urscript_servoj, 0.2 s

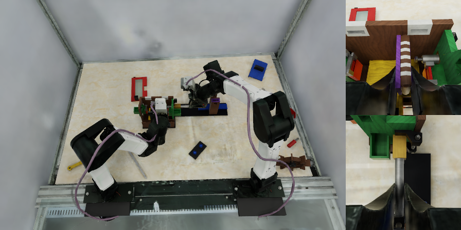R joints 23 108 81 -37 -44 -56, 358 -49 113, 3 77 -63, 100 -3 1, 13. L joints -51 98 32 50 -47 -11, 342 83 101, 98 -4 -18, -4 -100 0, 16. Camera -194 7 963, 51 2 -86, -2 -100 -4
servoj([0.4084, 1.8768, 1.4087, -0.6383, -0.7619, -0.9712]) # right
rq_move(219) # right
servoj([-0.8859, 1.7121, 0.5616, 0.8752, -0.8228, -0.2004]) # left
rq_move(210) # left

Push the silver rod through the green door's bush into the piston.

servoj([0.4352, 1.8907, 1.4188, -0.6047, -0.7527, -0.9454]) # right
rq_move(255) # right
rq_move(255) # left
